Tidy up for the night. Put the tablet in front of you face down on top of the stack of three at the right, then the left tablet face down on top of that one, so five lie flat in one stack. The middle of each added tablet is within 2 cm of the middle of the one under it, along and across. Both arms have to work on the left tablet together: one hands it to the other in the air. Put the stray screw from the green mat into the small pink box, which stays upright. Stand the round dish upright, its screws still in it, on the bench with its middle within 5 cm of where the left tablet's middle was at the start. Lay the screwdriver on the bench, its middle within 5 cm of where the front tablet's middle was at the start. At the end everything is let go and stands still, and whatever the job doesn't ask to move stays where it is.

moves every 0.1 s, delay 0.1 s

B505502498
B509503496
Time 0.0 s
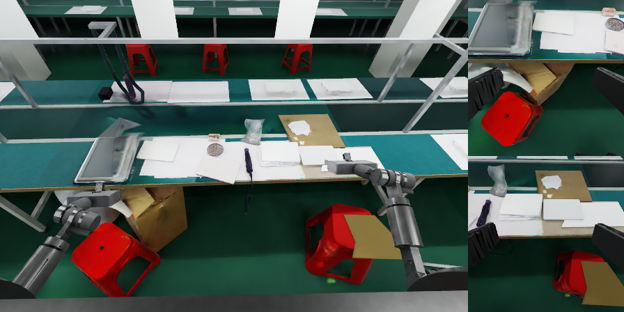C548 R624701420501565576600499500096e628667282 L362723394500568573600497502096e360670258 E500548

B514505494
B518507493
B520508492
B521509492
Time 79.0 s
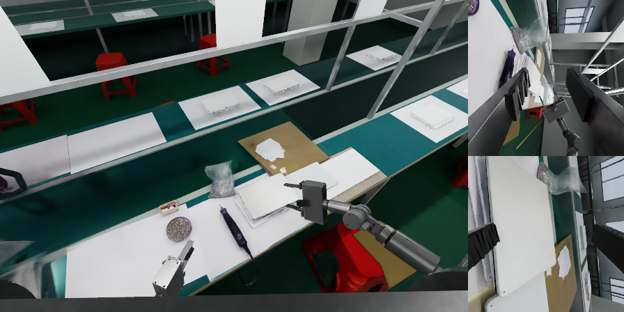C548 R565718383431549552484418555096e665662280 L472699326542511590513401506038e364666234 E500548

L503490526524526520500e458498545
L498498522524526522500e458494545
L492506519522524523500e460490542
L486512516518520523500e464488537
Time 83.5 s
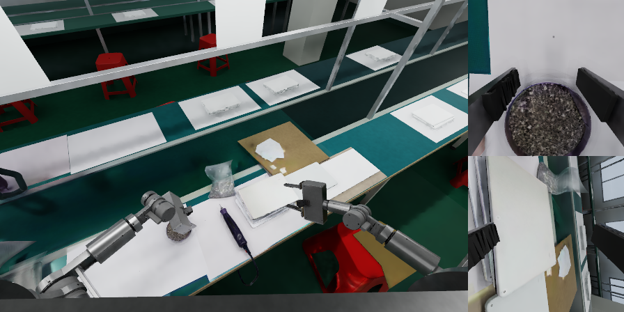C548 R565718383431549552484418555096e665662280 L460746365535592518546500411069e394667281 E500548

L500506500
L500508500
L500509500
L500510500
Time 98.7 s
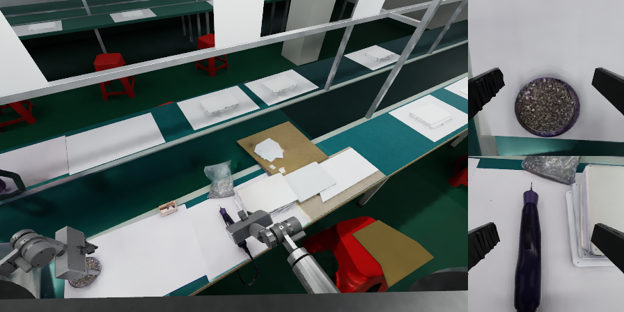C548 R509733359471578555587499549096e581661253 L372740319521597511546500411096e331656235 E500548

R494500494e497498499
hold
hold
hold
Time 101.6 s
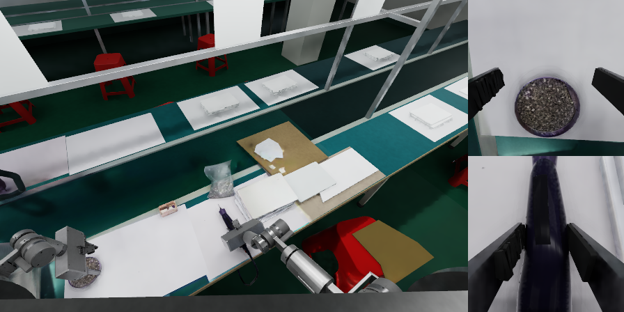C548 R506750360469579552586500550041e586664265 L372740319521597511546500411096e331656235 E500548

R500492500500500500460
R500487500
R500486500
R500486500e505502499
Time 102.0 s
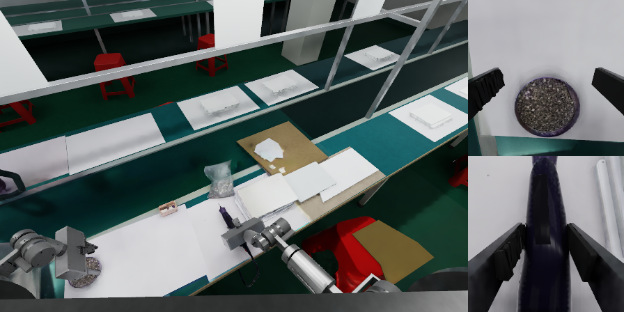C548 R506746360469579552586500550040e586664264 L372740319521597511546500411096e331656235 E500548

R499486500e506502500
R500486502
R500491501
R500497500
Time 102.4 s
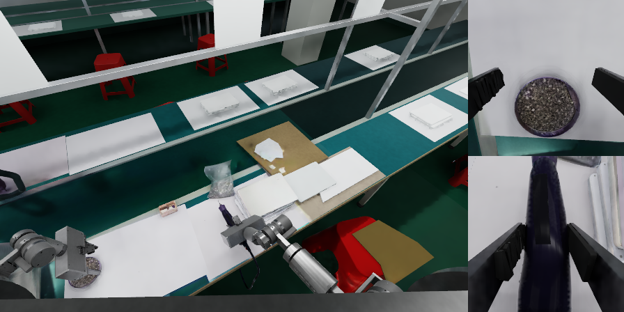C548 R506741360469579552586500550040e587665264 L372740319521597511546500411096e331656235 E500548

hold
hold
R493500496500497500490e500500500
R477502483500490500490e498499501
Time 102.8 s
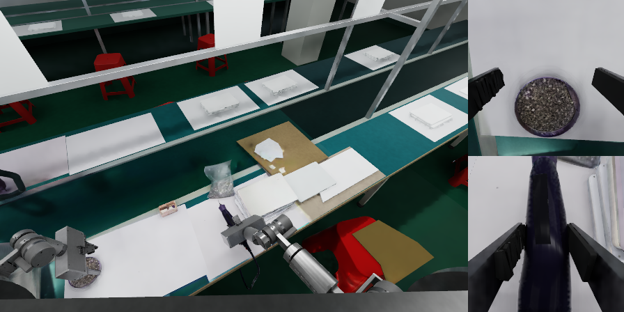C548 R505741359468579552585500552040e587665264 L372740319521597511546500411096e331656235 E500548

R459504467499483500490e497499501
R449506455499478500490e495498503
R447506449500475500490e495498503
R452505448500475500490e495498503
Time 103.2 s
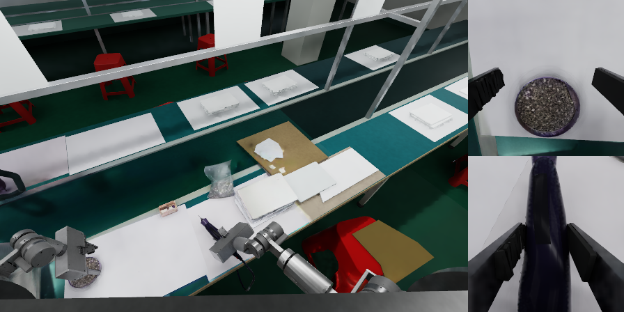C548 R485744340454580538565501576040e586664264 L372740319521597511546500411096e331656235 E500548

R460504453500478501490e495498503
R471504463501483501490e496498502
R484502478501490500490e498499501
R494500491500496500490e499499500
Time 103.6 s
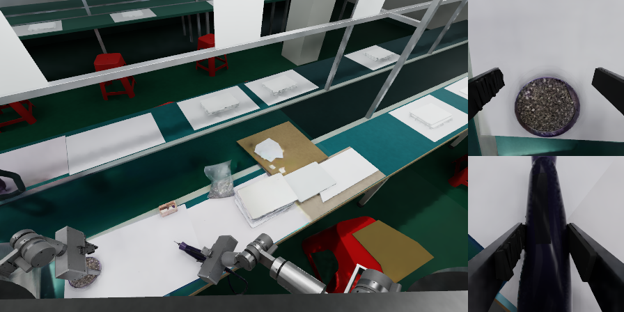C548 R472746324445579526543500590040e584664265 L372740319521597511546500411096e331656235 E500548

R499500498
hold
hold
hold
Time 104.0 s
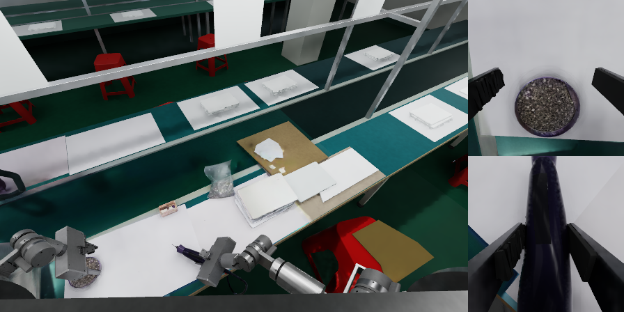C548 R472746323445579525542501591040e584664265 L372740319521597511546500411096e331656235 E500548

hold
R500501500
R500502501
R500503501
R500503500
R500503500
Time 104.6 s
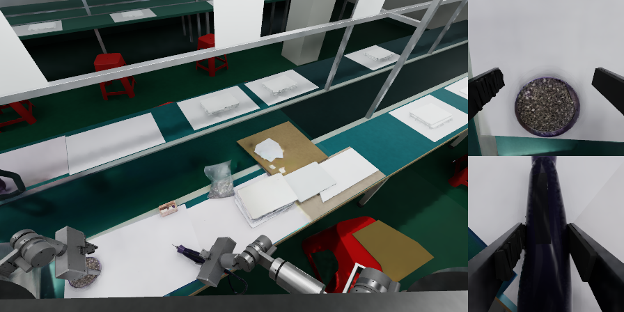C548 R472747323445579525543501591040e584664266 L372740319521597511546500411096e331656235 E500548

R500502500
R500501500
R500502500
R500502500e503501506
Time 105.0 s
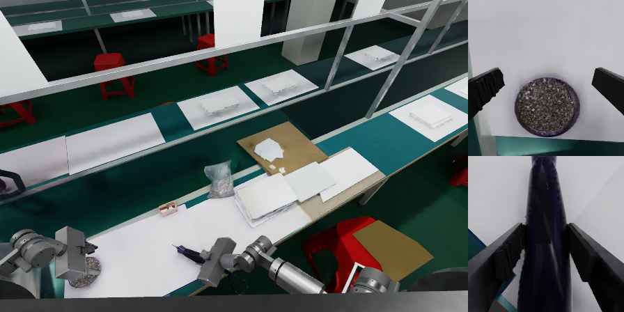C548 R472748323445579525543501591040e584664266 L372740319521597511546500411096e331656235 E500548

R500502500e504501506
R500502501
R500502500
R500502500
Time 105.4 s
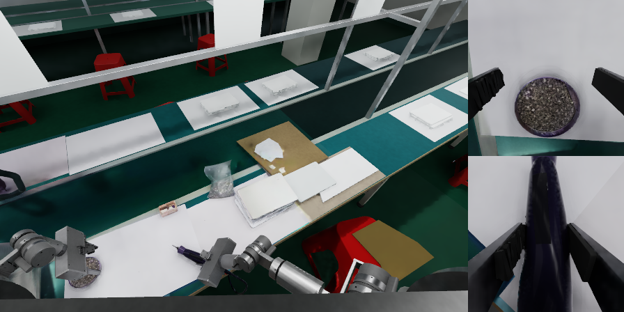C548 R472749323445579525542501591040e584664268 L372740319521597511546500411096e331656235 E500548

R500502500
R500502500
R500502500
hold
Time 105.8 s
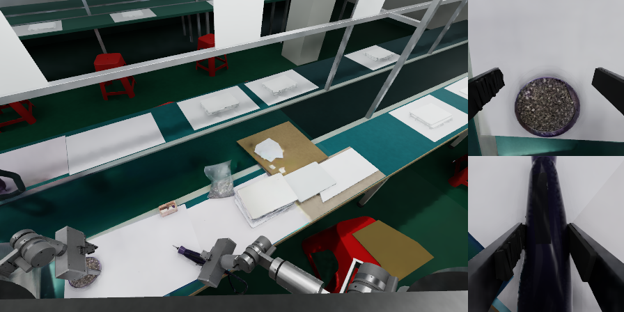C548 R472750323445579525543501591040e584664268 L372740319521597511546500411096e331656235 E500548

hold
hold
hold
R499499500501500500527
R500499500501500500527
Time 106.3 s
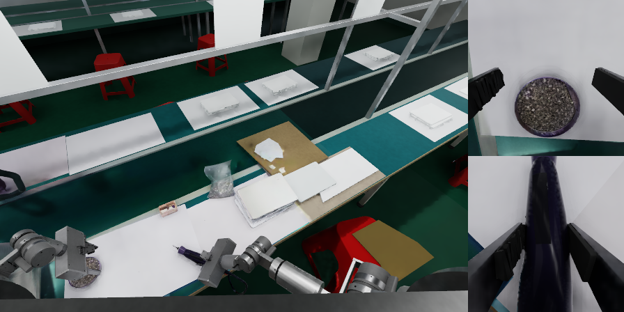C548 R472750323445579526542500591048e584664268 L372740319521597511546500411096e331656235 E500548

R500500500500500500519
hold
hold
hold
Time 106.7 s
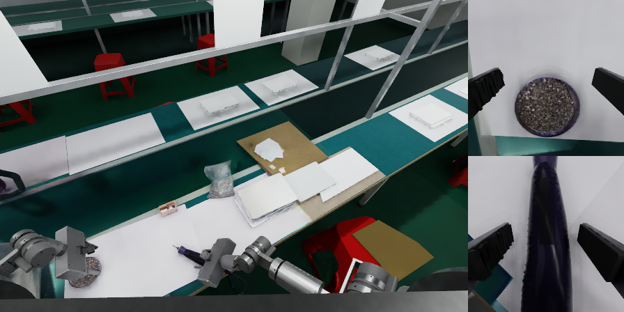C548 R472750323445579526542500591066e584664268 L372740319521597511546500411096e331656235 E500548

R500494500
R500488500
R500486500
R500486500
R500487500
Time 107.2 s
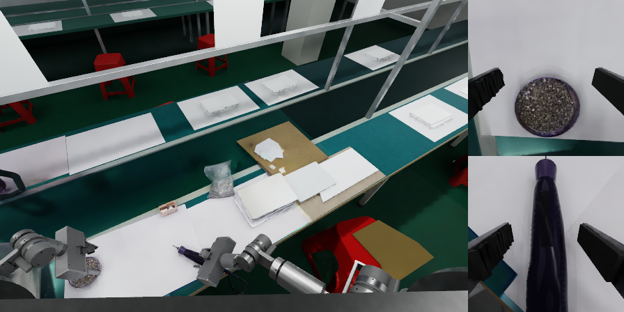C548 R472744323445579526542500591066e585664266 L372740319521597511546500411096e331656235 E500548

R500487500
R500486500500500500529
R501486501500500500529e505502502
R501486501500501500507e505502503
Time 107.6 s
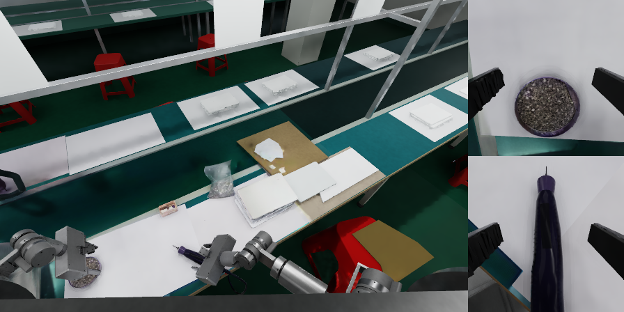C548 R472739323445579526542500591095e586665265 L372740319521597511546500411096e331656235 E500548

R500487501
R499487500
R500486500
R500491500
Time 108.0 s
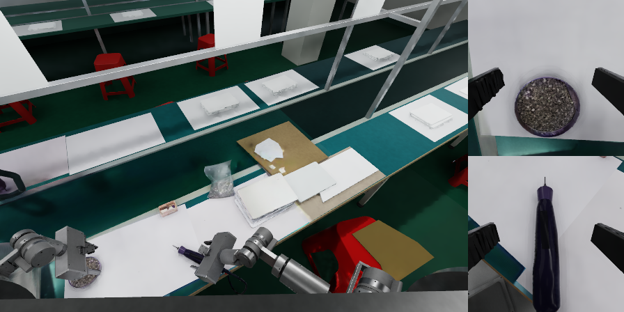C548 R472733323445579526543500591095e587665265 L372740319521597511546500411096e331656235 E500548

R500498500
hold
hold
hold
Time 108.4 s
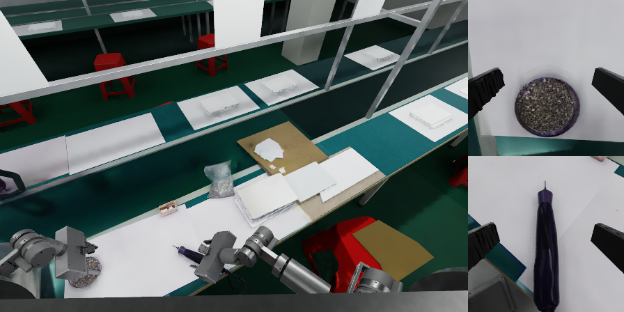C548 R472732323445579526543500590095e587665265 L372740319521597511546500411096e331656235 E500548

hold
hold
hold
hold
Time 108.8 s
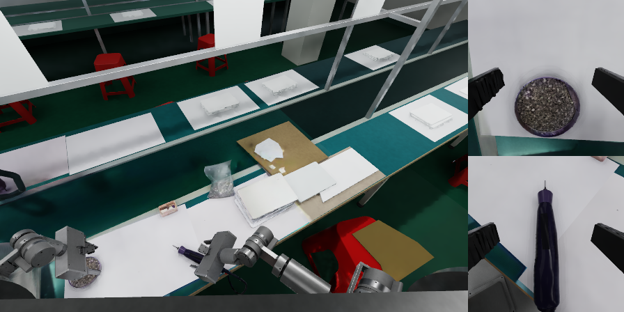C548 R472732323445579526543500590095e587665265 L372740319521597511546500411096e331656235 E500548

hold
hold
hold
hold
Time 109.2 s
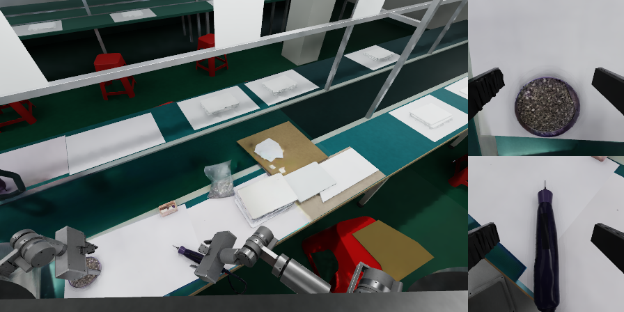C548 R472732323445579526543500590095e587665265 L372740319521597511546500411096e331656235 E500548

hold
hold
hold
hold
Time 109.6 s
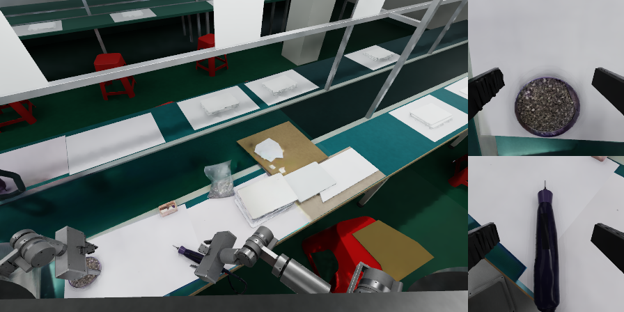C548 R472732323445579526543500590095e587665265 L372740319521597511546500411096e331656235 E500548

done
